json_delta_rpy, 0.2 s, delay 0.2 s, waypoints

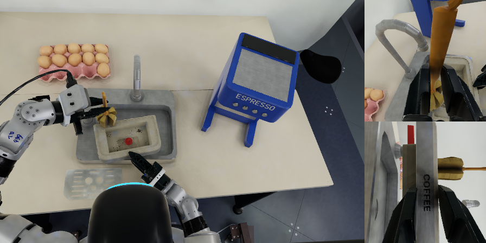R 267 8 97, 66 74 13, -15 -4 99, 21. L 335 71 268, 38 -85 -37, -92 -31 -23, 12. Camera 5 -4 858, 43 -17 -89, -7 -99 15

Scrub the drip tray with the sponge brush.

{"right": {"position": {"x": 0.5, "y": -0.6, "z": 0.9}, "rotation": {"roll": 0.5, "pitch": -0.6, "yaw": 0.1}, "grip": 0.00}, "left": {"position": {"x": -5.8, "y": 13.1, "z": 0.0}, "rotation": {"roll": -0.1, "pitch": 0.5, "yaw": -0.5}, "grip": 0.00}}
